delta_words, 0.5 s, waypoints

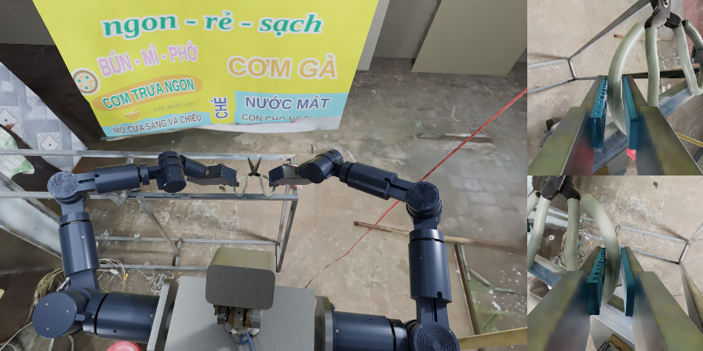R 56 1034 591, -53 82 19, 84 49 24, 12. L -90 1035 590, 59 79 18, 81 -54 -23, 11. Camera 2047, 2 85 52, 100 -2 0

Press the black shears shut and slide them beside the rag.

R up 14 tipleft 1 close 12 L up 14 tipaway 0 close 11
